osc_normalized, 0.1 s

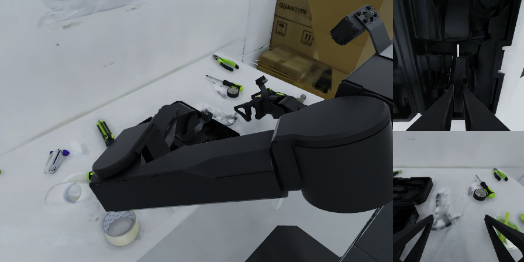R 439 -224 66, 93 1 -37, 1 -100 0, 99. L 419 71 33, 0 -18 -98, -100 -6 1, 15. Camera -56 514 708, 53 -52 -67, -70 -71 0

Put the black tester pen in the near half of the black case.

[0.000, 0.000, 0.000, 0.000, 0.000, 0.000, -0.99, 0.000, 0.002, 0.003, 0.000, -0.008, 0.002, 1.00]
